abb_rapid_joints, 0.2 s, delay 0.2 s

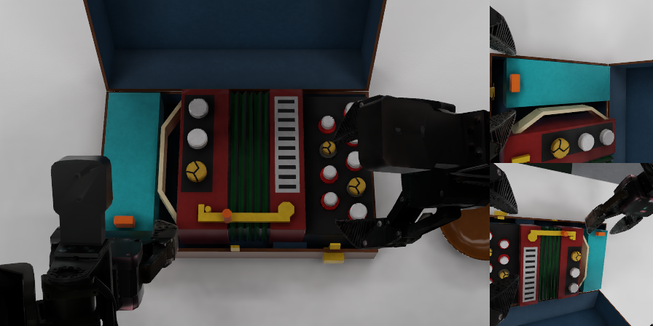R joints -62 -61 68 -130 -32 47 39, 401 -75 183, 14 56 -82, 98 2 19, 75. L joints 2 28 -18 -128 79 57 71, 388 154 52, 57 1 -82, 3 -100 0, 70. Camera 159 0 861, 36 2 -93, 3 -100 -1
T_ROB_R: MoveAbsJ [-62.3,-60.6,68.2,-129.8,-31.5,47.2,39.5], vmax, fine, tool0;
T_ROB_R: g_MoveTo 75.3;
T_ROB_L: MoveAbsJ [1.9,27.8,-18.0,-128.1,79.3,57.3,70.7], vmax, fine, tool0;
T_ROB_L: g_MoveTo 70.0;

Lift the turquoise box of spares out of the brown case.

T_ROB_R: MoveAbsJ [-55.5,-65.8,69.1,-132.4,-31.7,43.2,38.5], vmax, fine, tool0;
T_ROB_R: g_MoveTo 76.1;
T_ROB_L: MoveAbsJ [2.2,27.0,-17.7,-127.3,77.6,57.3,69.6], vmax, fine, tool0;
T_ROB_L: g_MoveTo 49.6;
